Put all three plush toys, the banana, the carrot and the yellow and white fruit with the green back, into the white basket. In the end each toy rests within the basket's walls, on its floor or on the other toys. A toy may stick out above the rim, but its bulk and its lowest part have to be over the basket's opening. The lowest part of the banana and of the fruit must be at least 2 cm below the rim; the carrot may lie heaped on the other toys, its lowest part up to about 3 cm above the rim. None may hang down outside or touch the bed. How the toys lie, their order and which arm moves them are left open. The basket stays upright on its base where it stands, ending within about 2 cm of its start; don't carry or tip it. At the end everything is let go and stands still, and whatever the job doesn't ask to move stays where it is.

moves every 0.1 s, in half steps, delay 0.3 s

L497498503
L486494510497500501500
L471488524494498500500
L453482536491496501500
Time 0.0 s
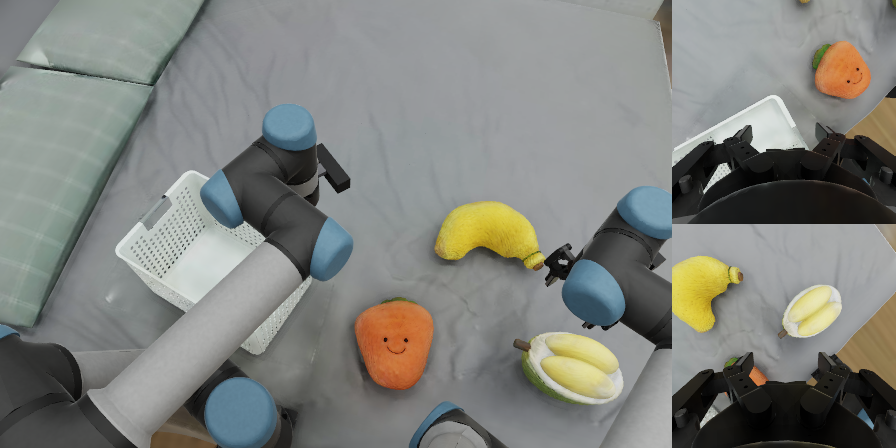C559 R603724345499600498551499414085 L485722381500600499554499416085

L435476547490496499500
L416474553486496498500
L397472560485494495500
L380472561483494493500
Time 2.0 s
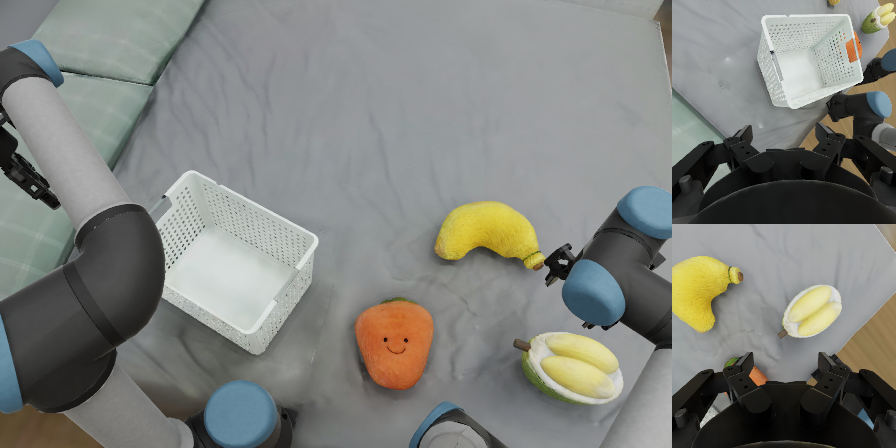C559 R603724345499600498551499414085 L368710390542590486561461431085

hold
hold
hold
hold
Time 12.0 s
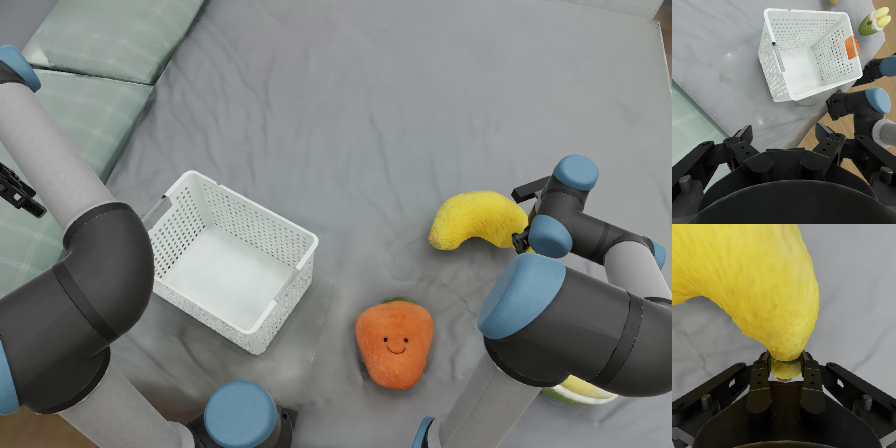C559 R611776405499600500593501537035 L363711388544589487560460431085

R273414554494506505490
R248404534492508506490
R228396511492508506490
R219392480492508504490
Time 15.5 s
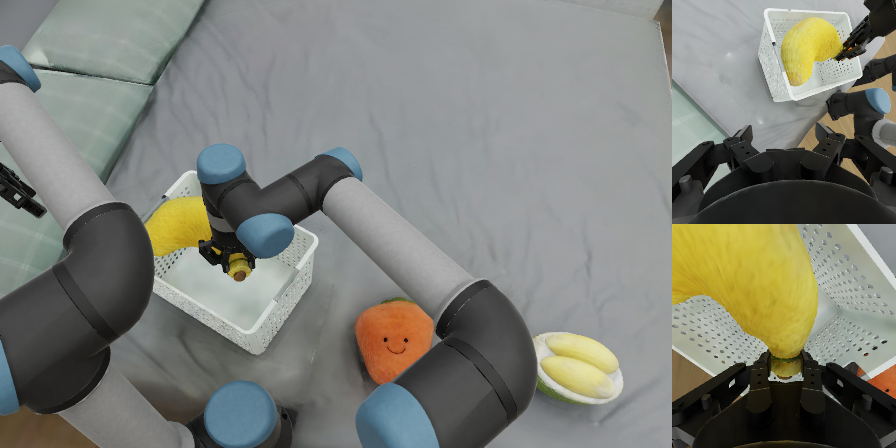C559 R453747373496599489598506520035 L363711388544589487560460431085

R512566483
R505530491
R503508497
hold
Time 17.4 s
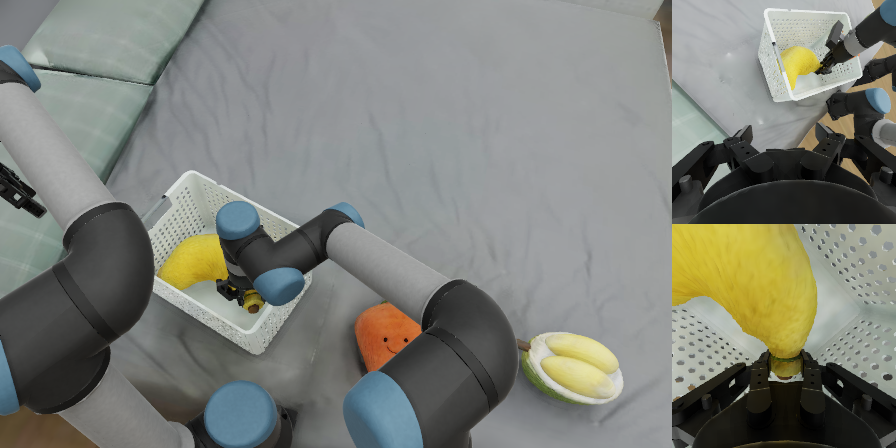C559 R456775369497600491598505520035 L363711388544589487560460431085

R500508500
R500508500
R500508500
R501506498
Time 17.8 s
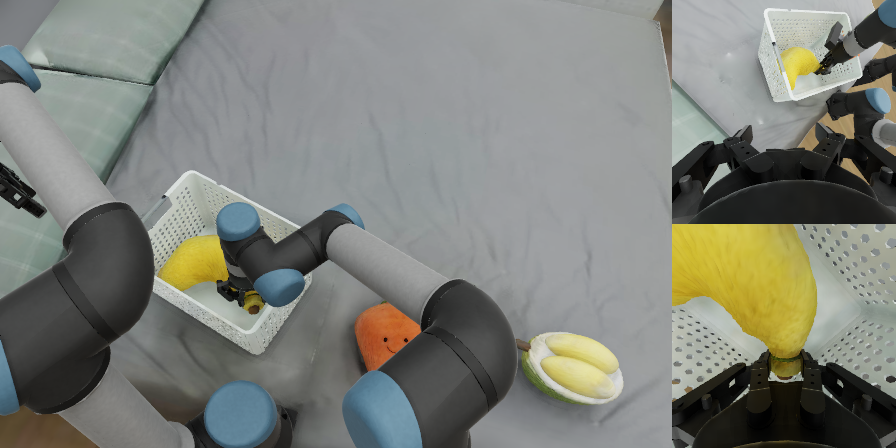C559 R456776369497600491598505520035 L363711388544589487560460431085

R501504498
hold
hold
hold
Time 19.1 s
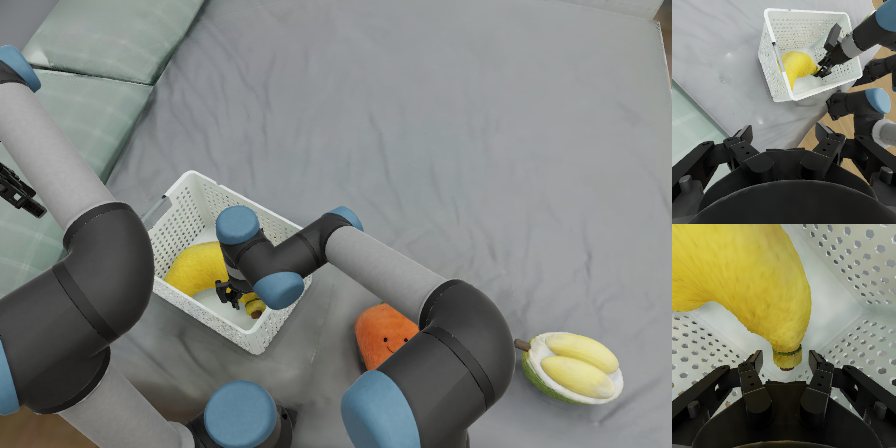C559 R456778369498600492598504520061 L363711388544589487560460431085

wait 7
R499480504500504500500
R494430511501512498500
R491366514503522497500
R492314512504530495500
R498296499504532495500
R505312491503530497500
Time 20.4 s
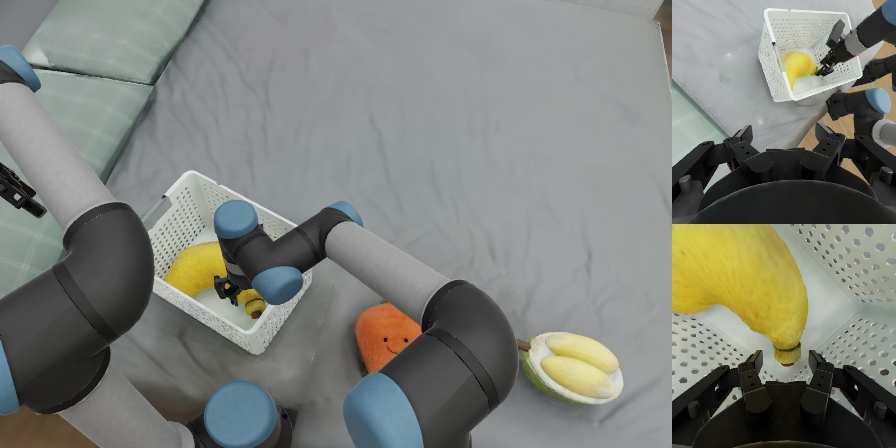C559 R455771370498600492599503516061 L363711388544589487560460431085

R508368488505520497500
R504436493503510499500
R501480498
R498496499
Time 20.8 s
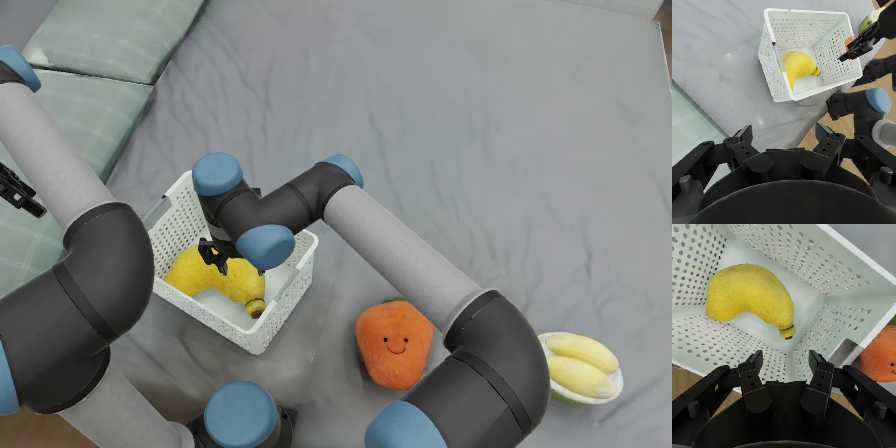C559 R456738370500600494600500497061 L363711388544589487560460431085

hold
hold
R515498507502506501500
R557500526503518499500
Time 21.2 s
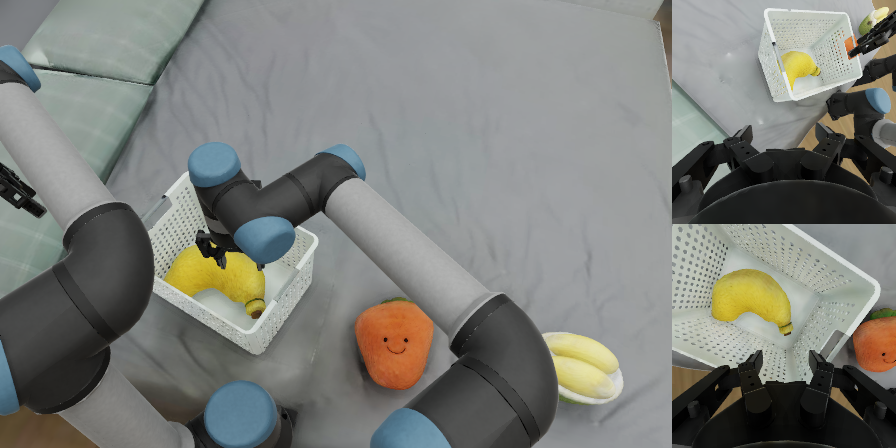C559 R456733369500600494600500494061 L363711388544589487560460431085

R620504553506538495500
R685510571507560492500
R742514570508578488500
R783522554509592486500
R809530524511600487500
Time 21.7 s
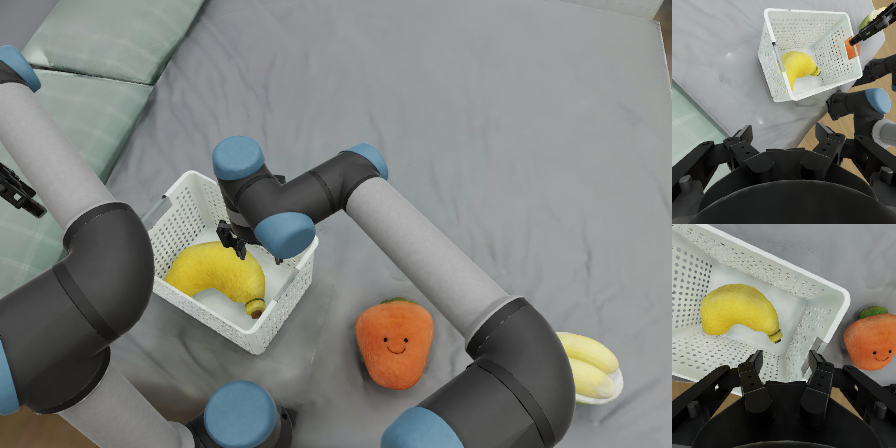C559 R469733375501600496598498479061 L363711388544589487560460431085

R702524505507568492500
R702528478507570490500
R719538452509582486500
R695534453506572487500
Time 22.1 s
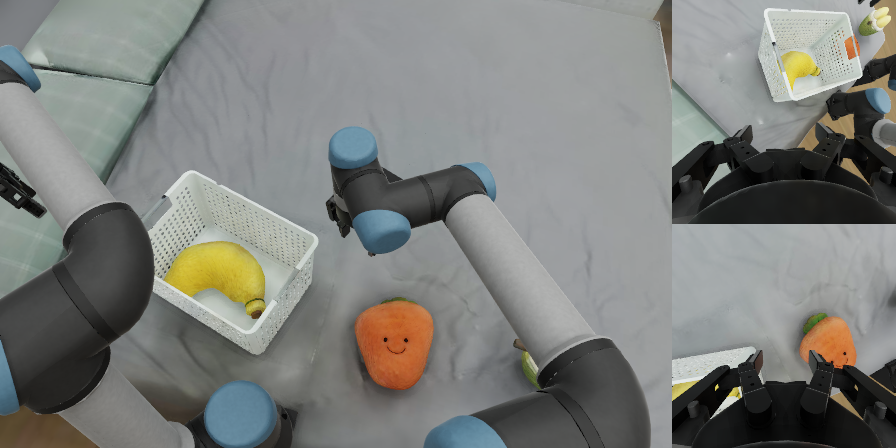C559 R518737384508600500572494431061 L363711388544589487560460431085

R676538434506570489500
R673546410506576487500
R714566368509600484500
R667562370507588483500
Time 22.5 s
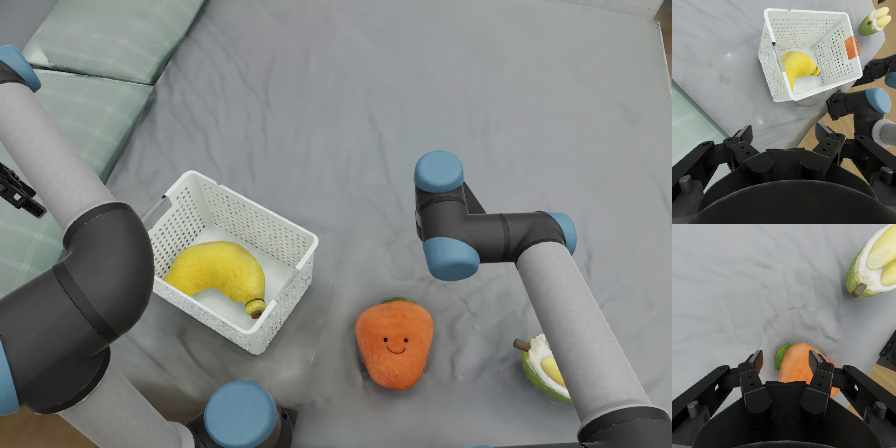C559 R553743377515599499535494406061 L363711388544589487560460431085

R625558382506572487500
R586546406504556489500
R548530440502534492500
R519514473501516496500
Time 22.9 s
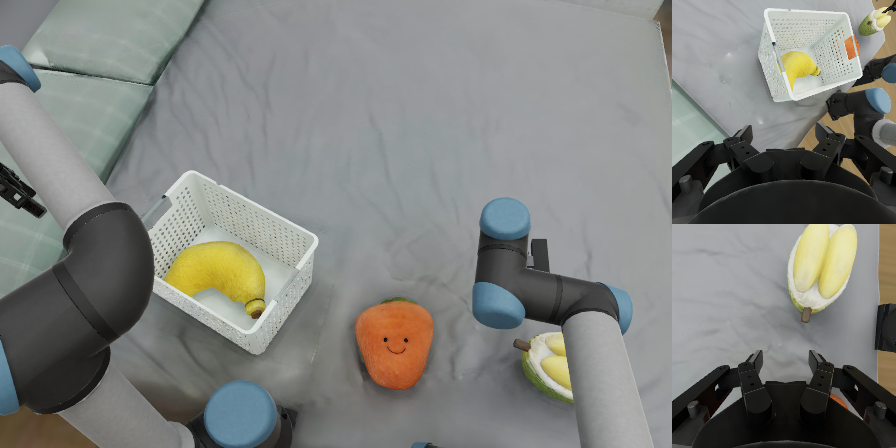C559 R585753356522597493481497402061 L363711388544589487560460431085

R504504493
hold
hold
hold
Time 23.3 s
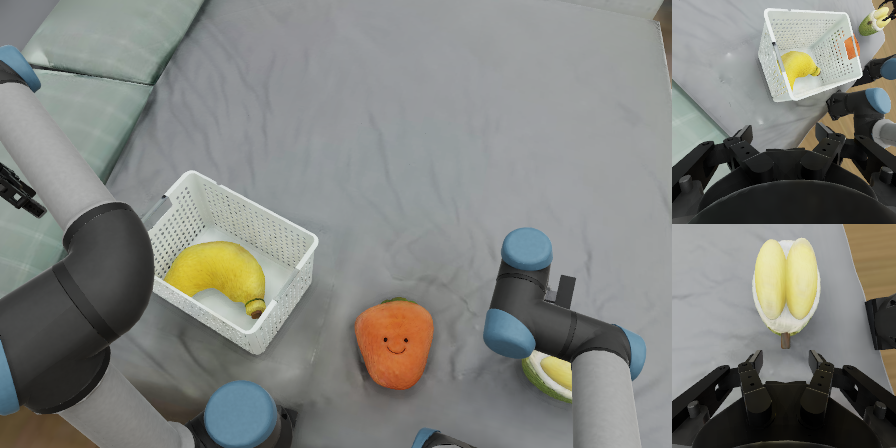C559 R594758346524596490461500408061 L363711388544589487560460431085

hold
R503514497
R506524495
R508534496
R507534498
R507534498
R506532495499502502500
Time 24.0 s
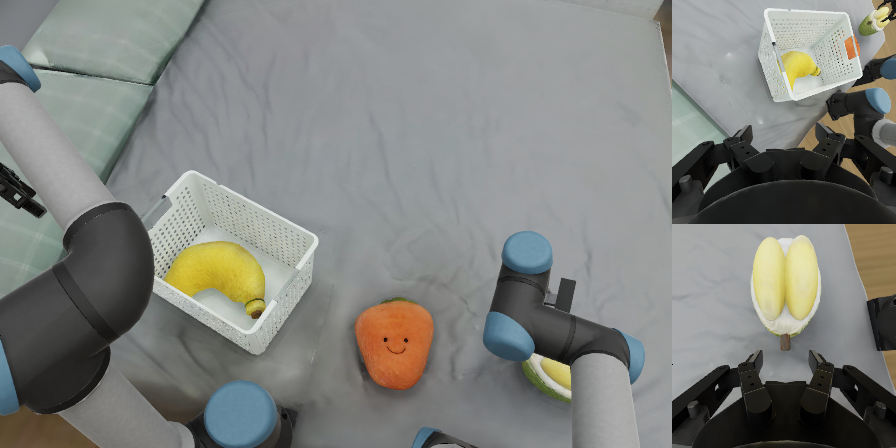C559 R594760345524596490461501408061 L363711388544589487560460431085

R506530495
R503522497
R503520497
R503518497
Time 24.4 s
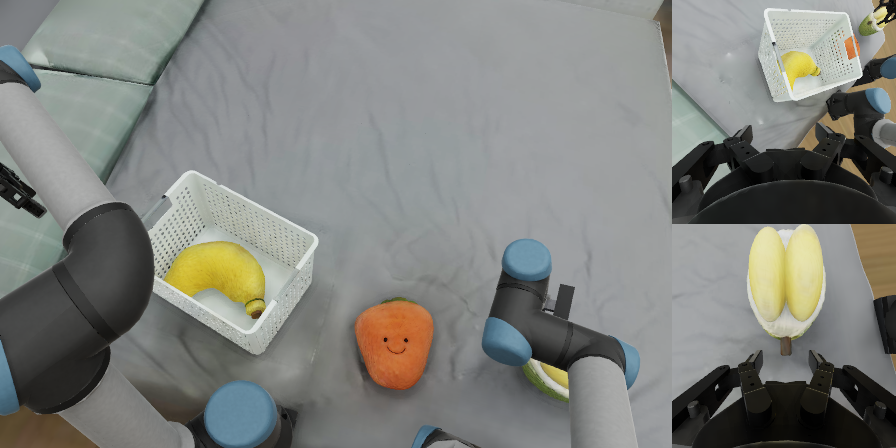C559 R596766345524597490460501408061 L363711388544589487560460431085

R505522497
R505520497
R503520497
R503518497
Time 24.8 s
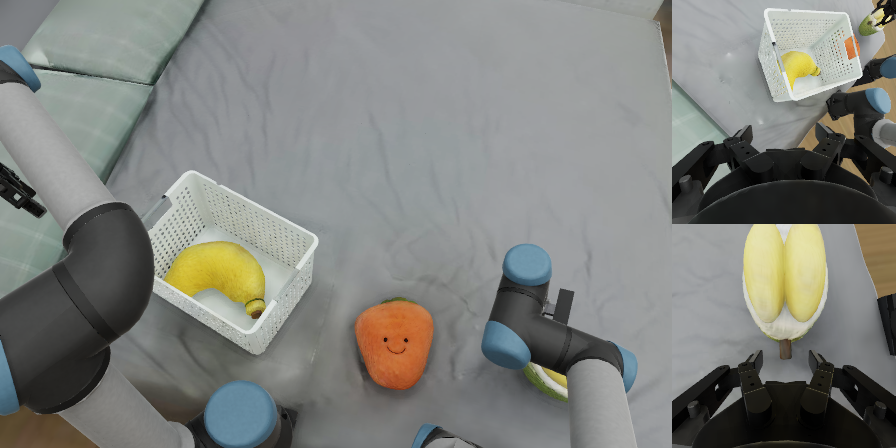C559 R596769345524597490460501408061 L363711388544589487560460431085

R503516499
R503514499
R501512498
R501512498
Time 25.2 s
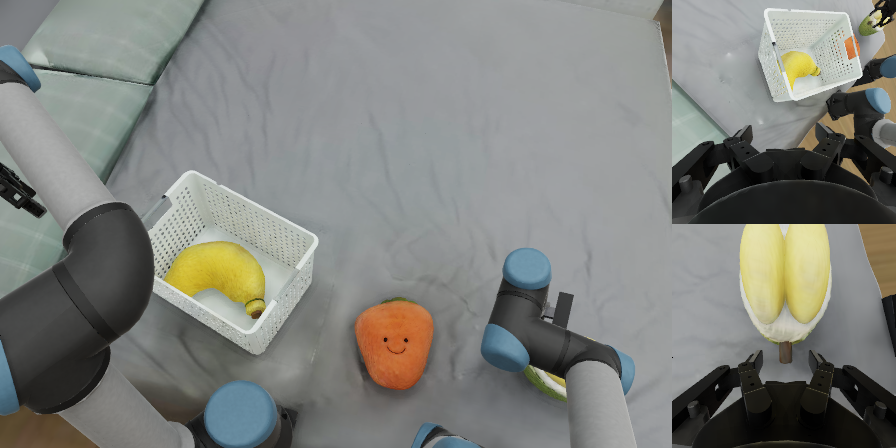C559 R597772344524597490460501408061 L363711388544589487560460431085

R501512498
R501510498
R501510496
R501508498
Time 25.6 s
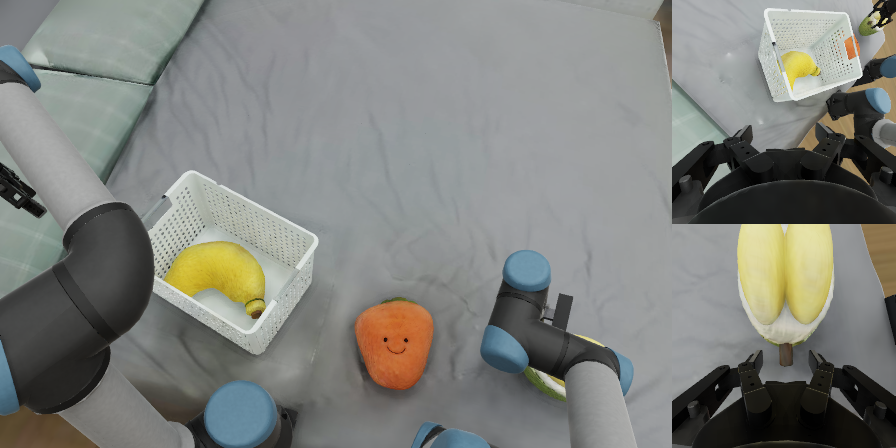C559 R598774344524597490460501408061 L363711388544589487560460431085

R501510498
R501508498
R501508498
R501508498
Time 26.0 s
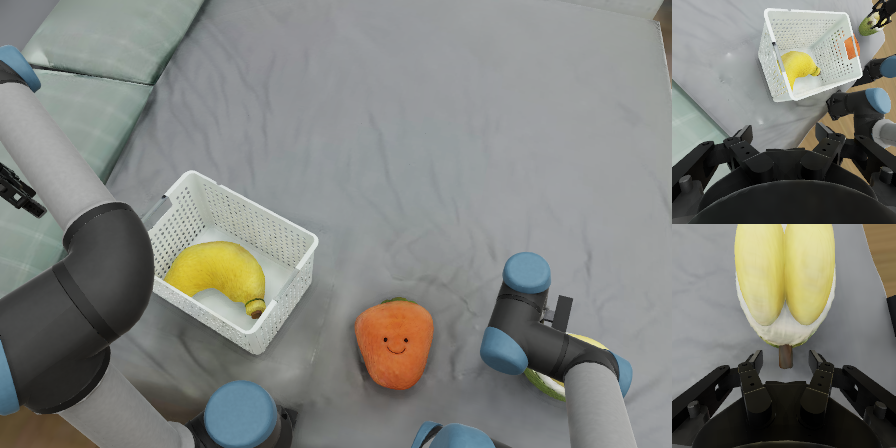C559 R598775344524597490460501408061 L363711388544589487560460431085

R501508498
R501508498
R501508498
R501508498
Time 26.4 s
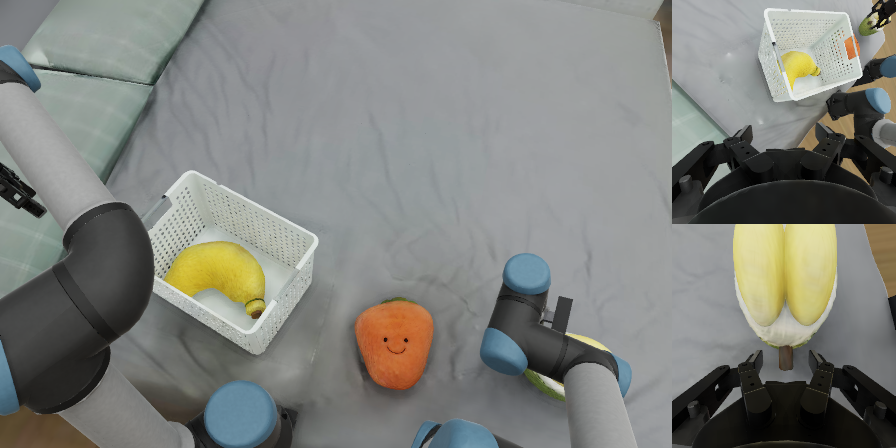C559 R598776344524597490460501408061 L363711388544589487560460431085

R501508498
R500506500
R498506499
R498504499
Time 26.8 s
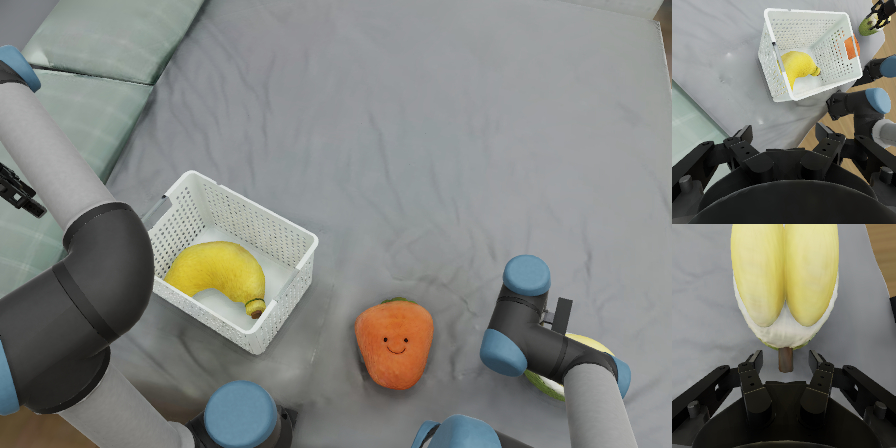C559 R599777344524597490460501408061 L363711388544589487560460431085

hold
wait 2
R498500499500500500460
R500500500500500500460
R500500500500500500460
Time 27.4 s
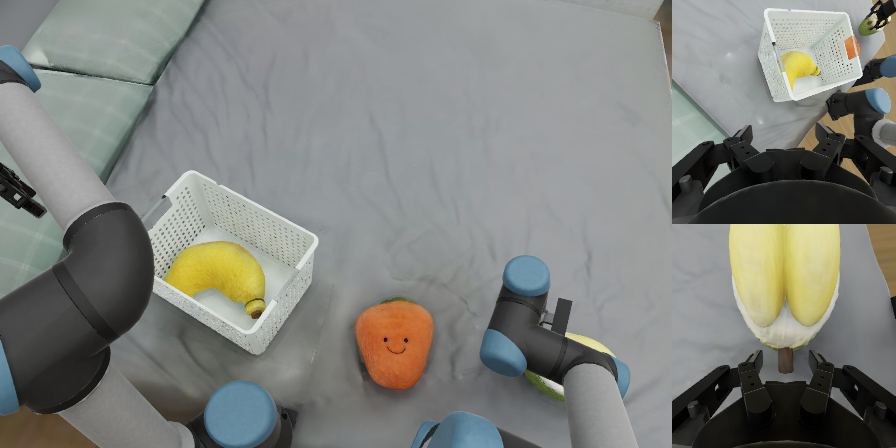C559 R599778344524597490460500408061 L363711388544589487560460431085

R500500500498500499460
R500500500500500500473
R500500500500500500482
R500500500500500500484
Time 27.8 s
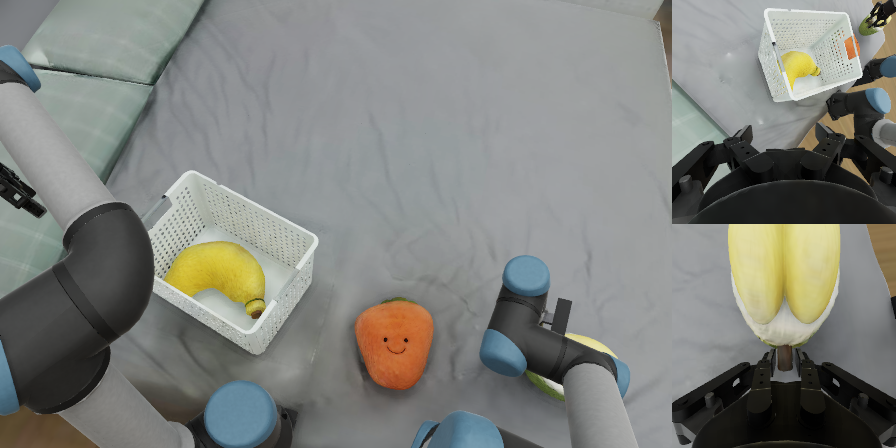C559 R598778344524597490460500408023 L363711388544589487560460431085

R500500500500500500484
R500500500500500500484
hold
hold
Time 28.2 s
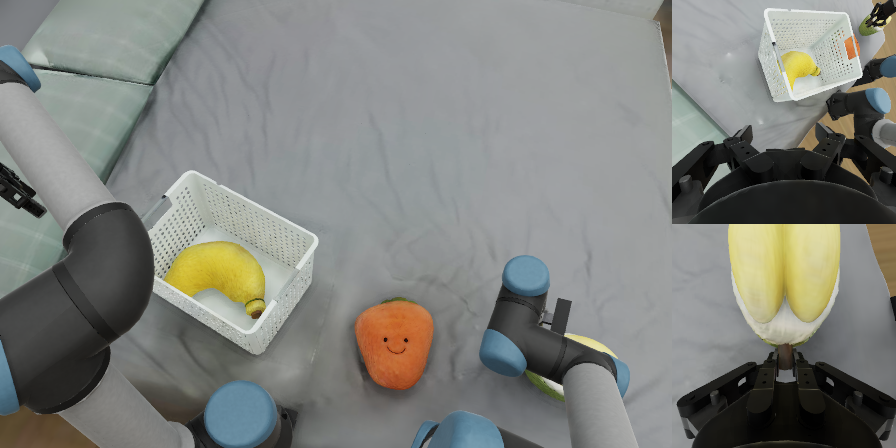C559 R598778344524597490460500408016 L363711388544589487560460431085

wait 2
R500488500
R500476500
R502466501
R502472501
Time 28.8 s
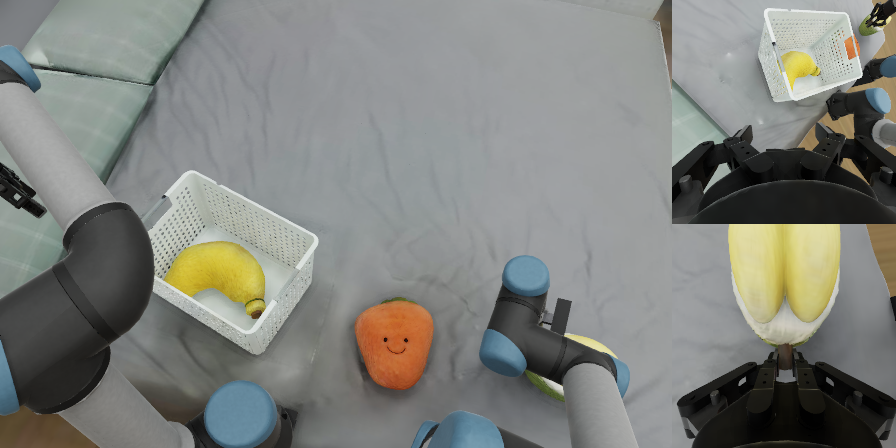C559 R598778344524597490460500408015 L363711388544589487560460431085

R502484501
R500494500
R501498503
hold
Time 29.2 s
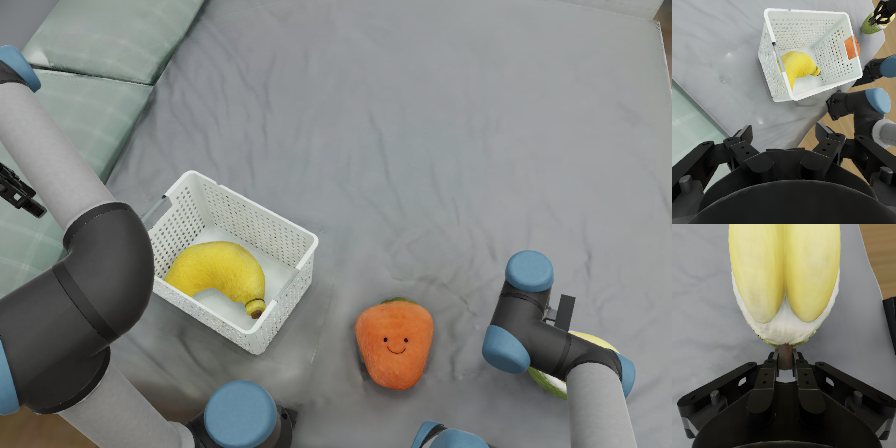C559 R598773344524597490460500408015 L363711388544589487560460431085

R500496506
R494488519500496500490
R485476539499490502490
R474464561500482506490
R461452578499478508490
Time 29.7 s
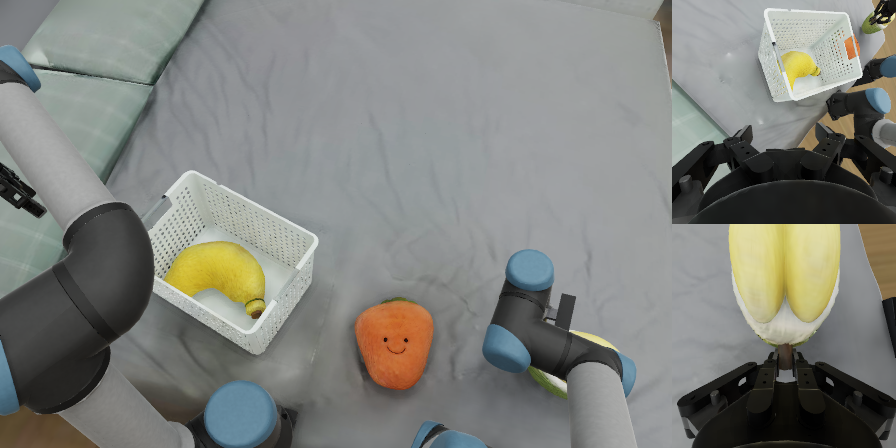C559 R598773344524597490460500408015 L363711388544589487560460431085

R445440594499472510490
R429430605499468510490
R411420615498464514490
R390412616498462514490
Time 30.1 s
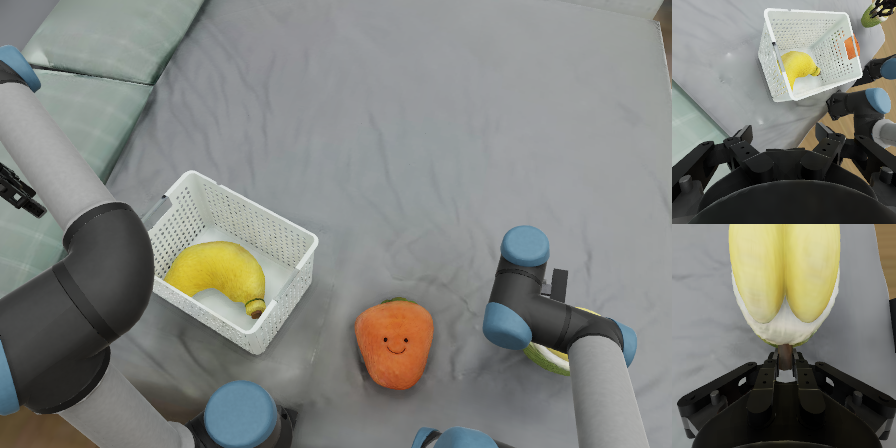C559 R593766355521597492470499404015 L363711388544589487560460431085

R368404613497458516490
R347400605497456516490
R328396594495454517490
R311394579493452517490
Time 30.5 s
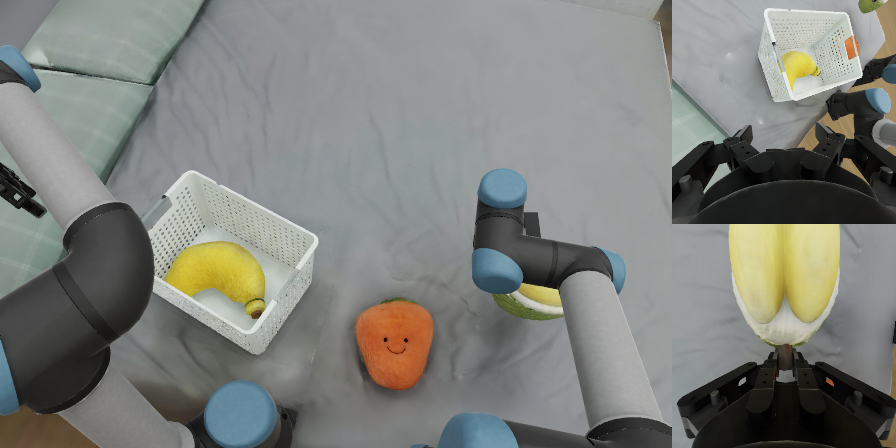C559 R576751376515599495493496400015 L363711388544589487560460431085

R295392559493452517490
R285392537493452515490
R278394514493452515490
R279398489491452514490
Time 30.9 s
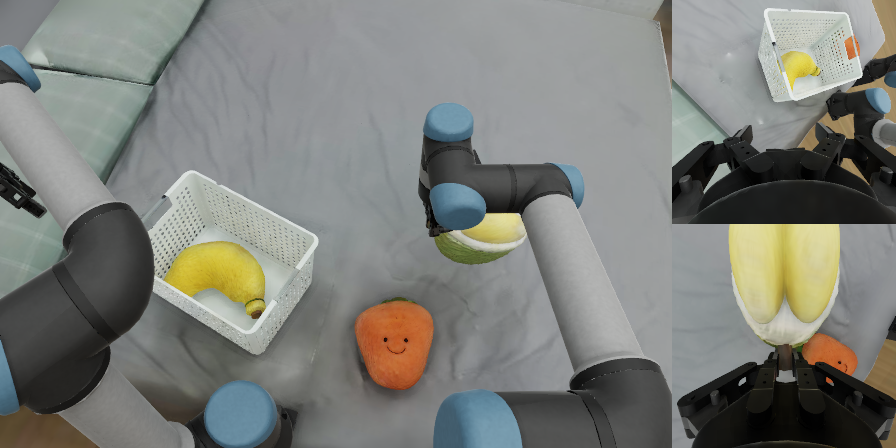C559 R545732392506600495522493403015 L363711388544589487560460431085

R284404465489452515490
R291410444489454513490
R305416428489456513490
R321424416492460512490
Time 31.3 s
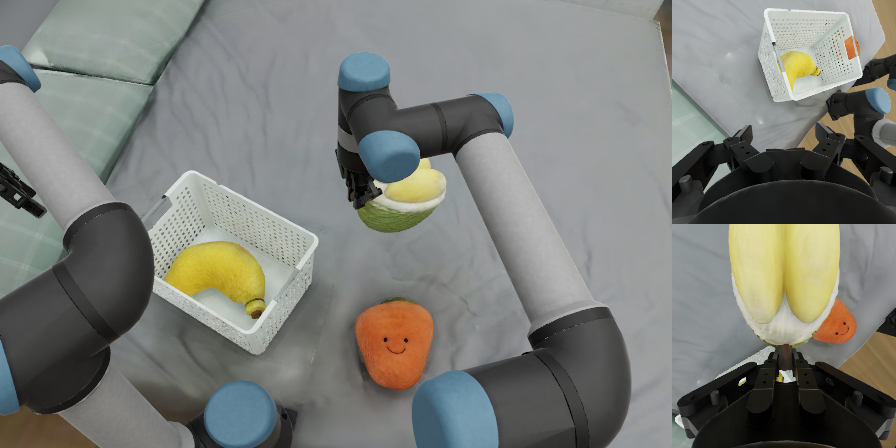C559 R506712394499600490551492414015 L363711388544589487560460431085

R340432408490464512490
R359442403491468510490
R381450406491470508490
R403460415494474506490
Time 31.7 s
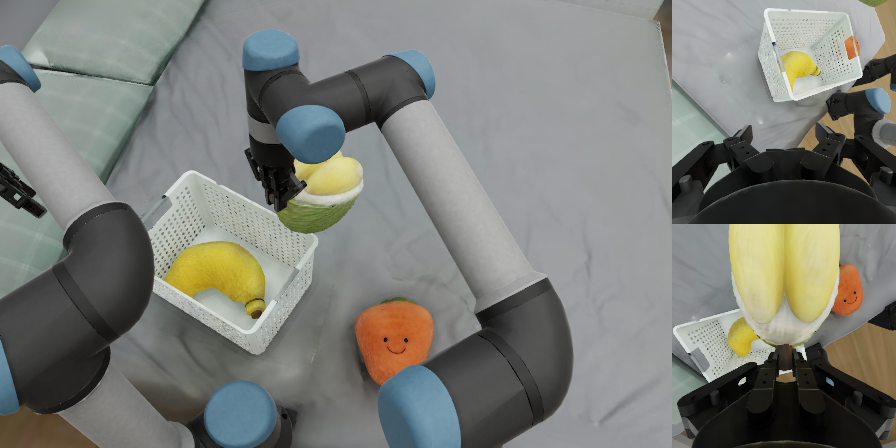C559 R471697381494598483572493431015 L363711388544589487560460431085

R424470428494480505490
R445478443495486503490
R467488464497492501490
R486496485
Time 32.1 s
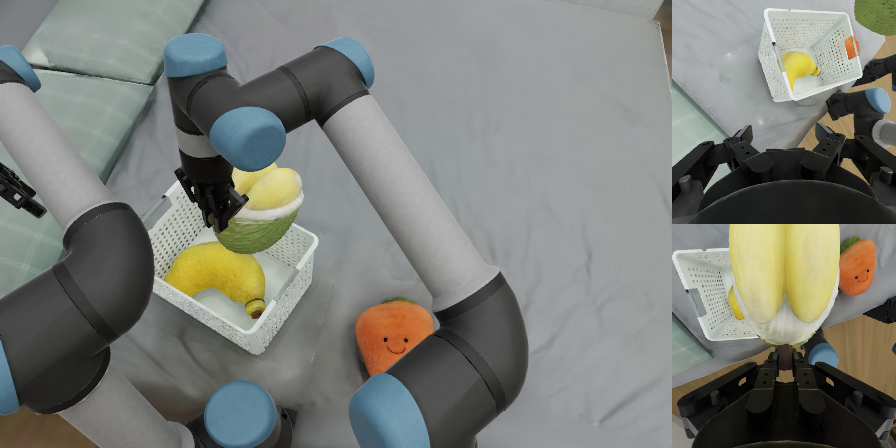C559 R450687364493597477584494446015 L363711388544589487560460431085

R495502496
hold
hold
hold
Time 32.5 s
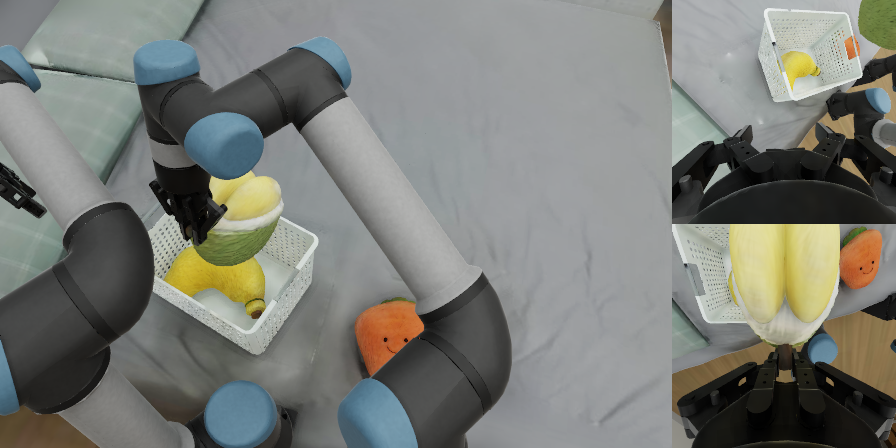C559 R445685358493597476586494450015 L363711388544589487560460431085

hold
R497510501
R494536506
R489570513
R489602513
R493624510
R499638502
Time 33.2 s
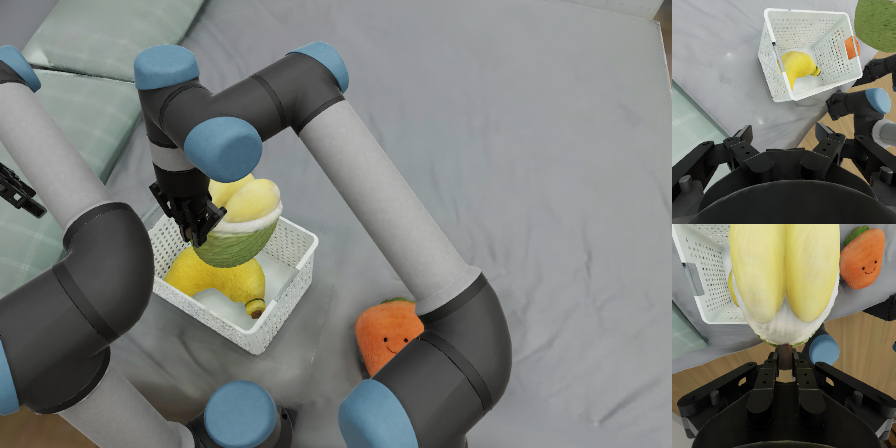C559 R444689359493597476586493450015 L363711388544589487560460431085

R506638494
R512626487
R514600483
R511564487
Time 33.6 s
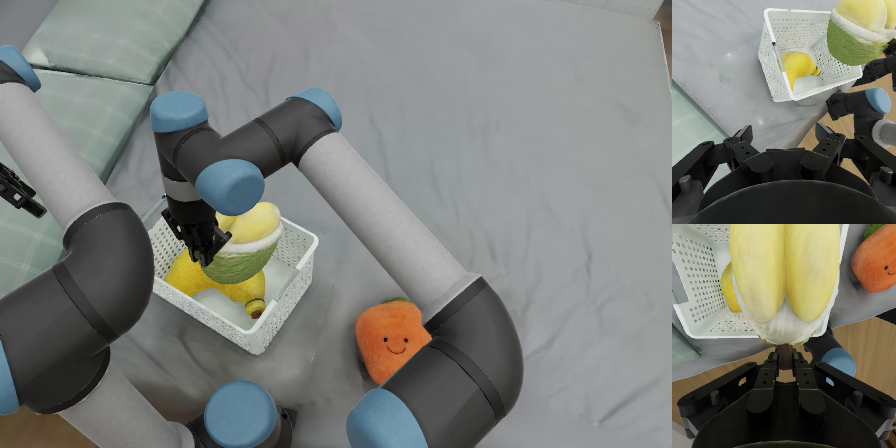C559 R443712361493597475586493450015 L363711388544589487560460431085

R507526492
R503504497
R503496499
R503496499
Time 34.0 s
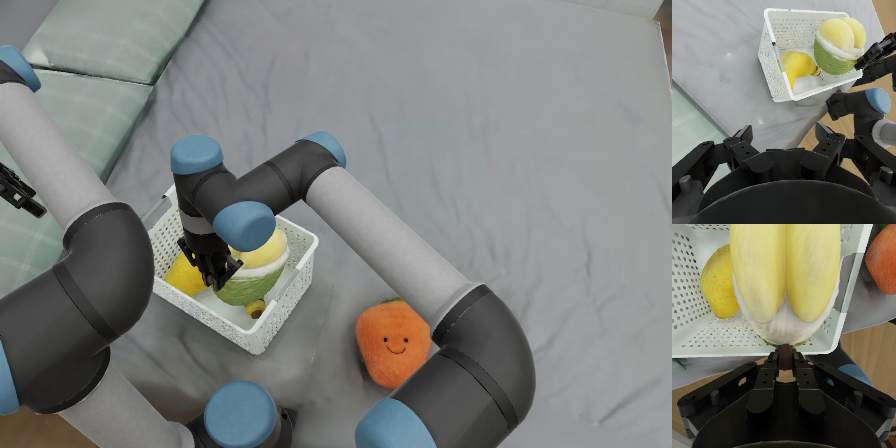C559 R444730358493597475586493450015 L363711388544589487560460431085

R503496499
R503496499
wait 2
R500502500
R500506500
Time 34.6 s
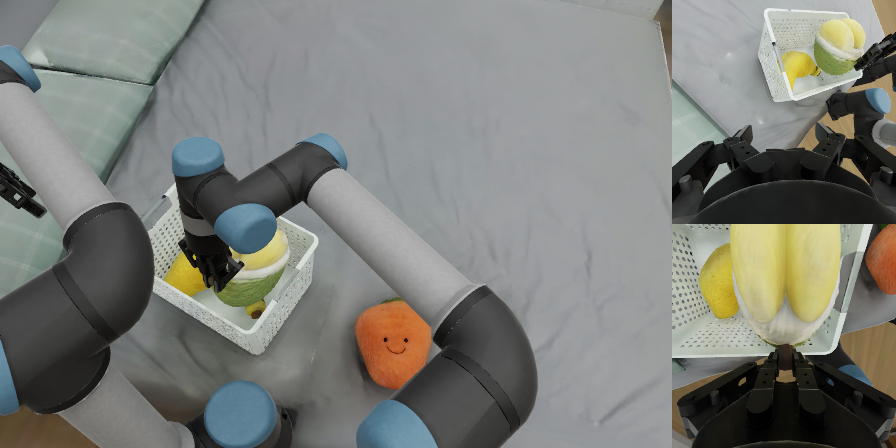C559 R445730358493597476586493450015 L363711388544589487560460431085

R500510500
R500510500
R500508500
R499508502
R499508502
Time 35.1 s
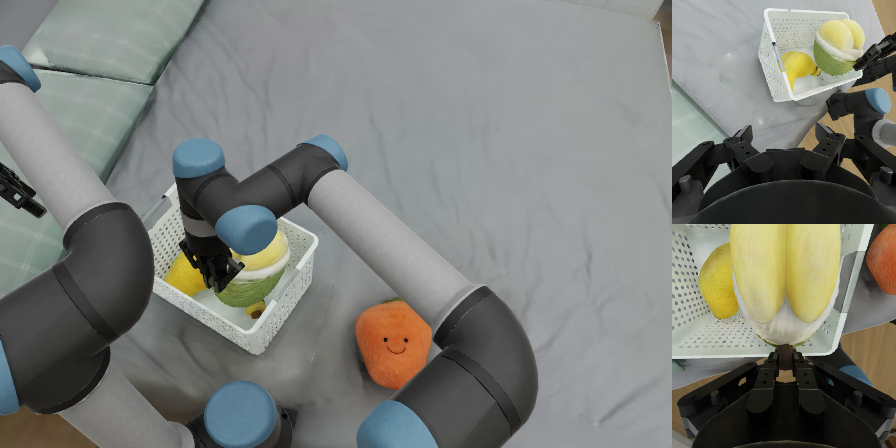C559 R445731358493597476586494450015 L363711388544589487560460431085

R499508502
R500508500
R500510500
R500510500
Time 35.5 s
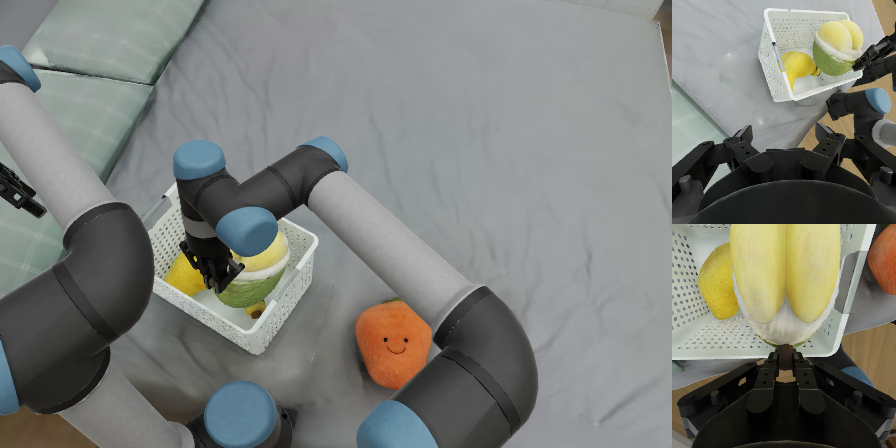C559 R445731358493597476586494450015 L363711388544589487560460431085

R500510500
R499510502
R499510502
R499510502
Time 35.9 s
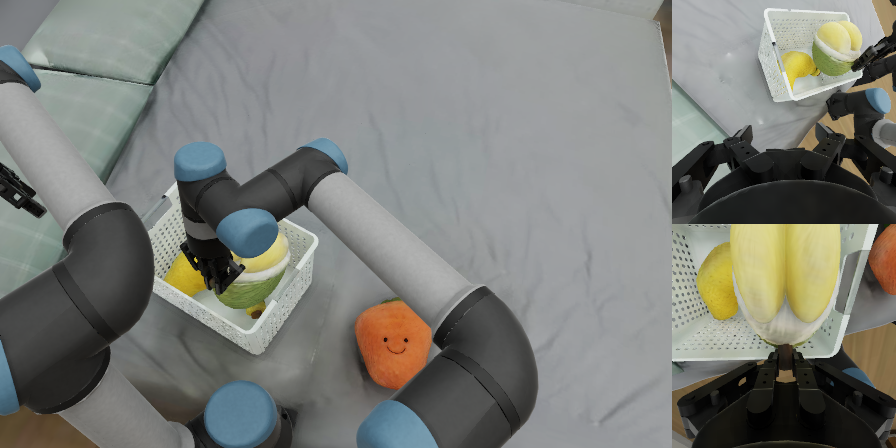C559 R445732358493597476586494450015 L363711388544589487560460431085

R500510500
R500508500
R500506500
R499504502
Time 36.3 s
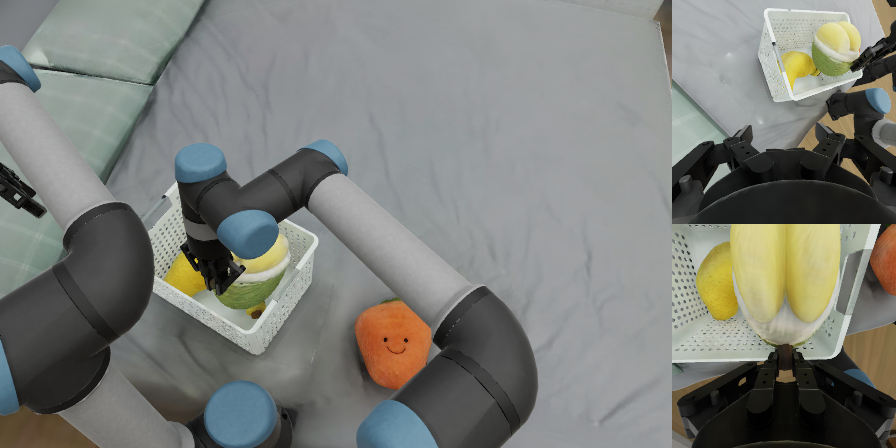C559 R445733358493597476586494450015 L363711388544589487560460431085

R499504502
hold
hold
R500502500500500500532
R500502500500500500532
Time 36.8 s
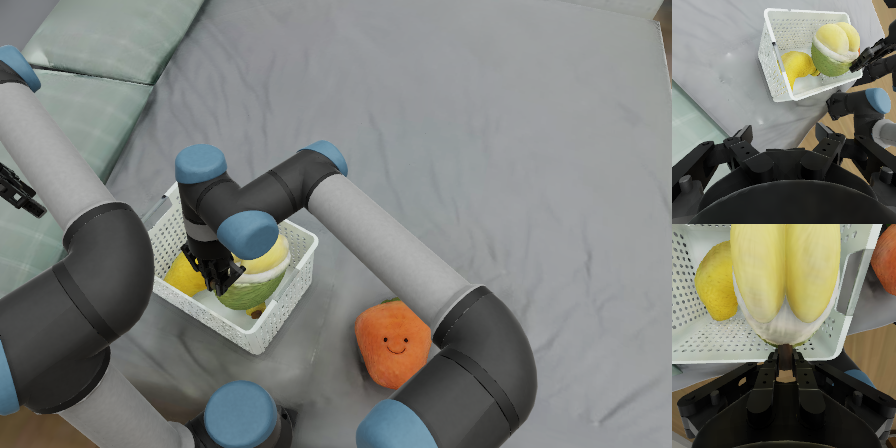C559 R445734358493597476586494450015 L363711388544589487560460431085

R500500500500500500532
R500500500500500500520
R500500500500500500507
hold
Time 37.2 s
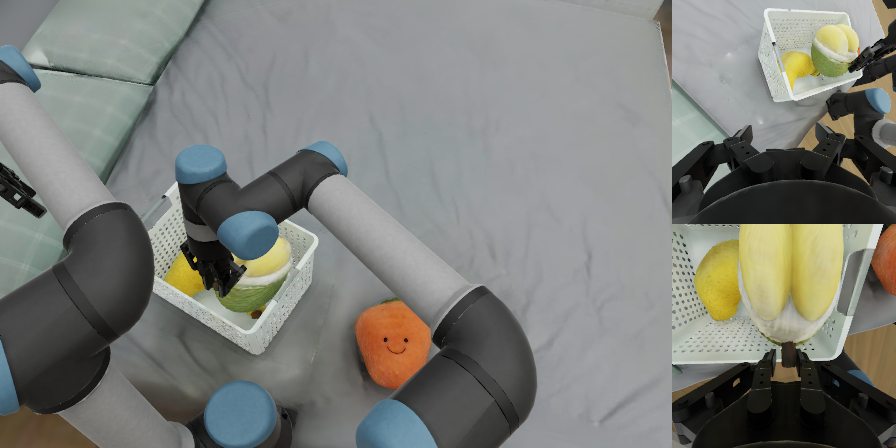C559 R445734358493597476586494450033 L363711388544589487560460431085

hold
hold
hold
hold
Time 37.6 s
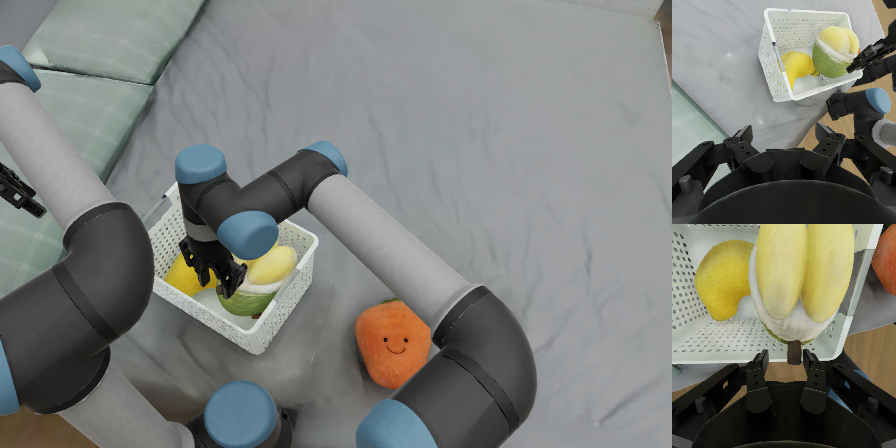C559 R445734358493597476586494450047 L363711388544589487560460431085

hold
hold
hold
hold
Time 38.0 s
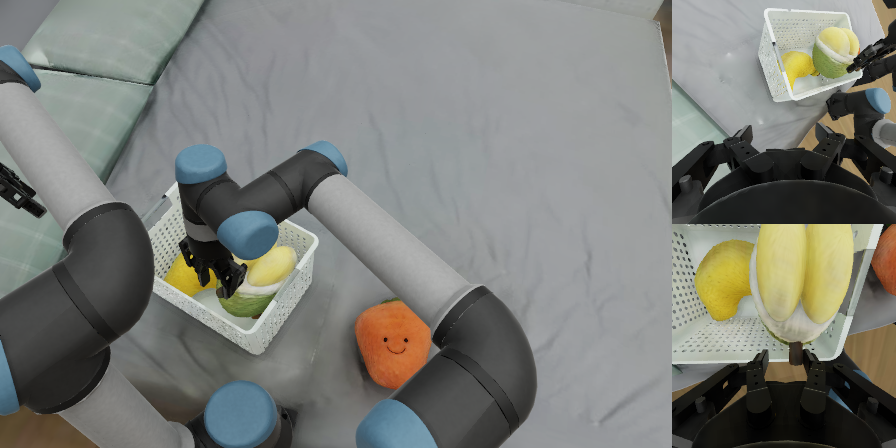C559 R445734358493597476586494450047 L363711388544589487560460431085

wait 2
R513488511496504499500
R549460537489520494500
R597422566480538490500
R634390580475552486500
R649376572473556485500
R634384553476550488500
R593418530483536493500
